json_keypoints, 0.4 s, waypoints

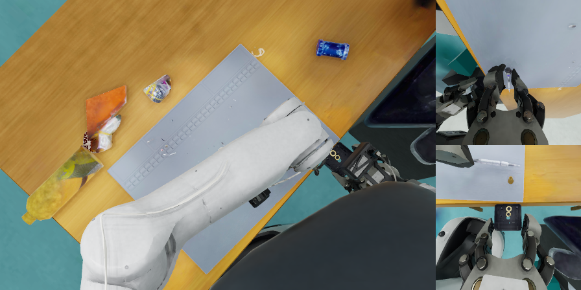R 197 -267 -1, 71 26 -65, 35 -94 1, 62. L 277 -154 34, 1 -4 -100, 98 22 0, 11. Camera 211 28 1044, 14 -7 -99, -47 -88 0
{"right": {"points": [111.2, -298.6, 77.3, 182.5, -229.0, -1.1, 211.1, -305.9, -0.4]}, "left": {"points": [275.9, -148.8, 153.8, 292.4, -150.2, 33.9, 261.9, -157.1, 33.9]}}

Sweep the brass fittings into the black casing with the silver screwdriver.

{"right": {"points": [111.1, -299.7, 77.2, 189.5, -249.3, -1.2, 203.9, -288.0, -0.8]}, "left": {"points": [279.5, -150.9, 155.0, 290.3, -154.0, 35.2, 270.8, -158.5, 35.2]}}
